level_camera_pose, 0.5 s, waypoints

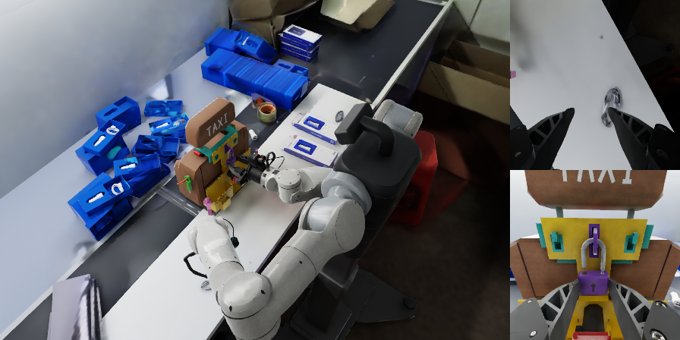R -83 1051 909, -79 17 59, 60 0 80, 38. L -137 1152 563, -2 99 13, 41 13 -90, 51. Camera 1227, 0 77 64, 100 0 0
R479763477421517559560500580038 L466788391498599513541513410051

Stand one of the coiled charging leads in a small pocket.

R479763477421517559560500580000 L469789382483598495527500404051
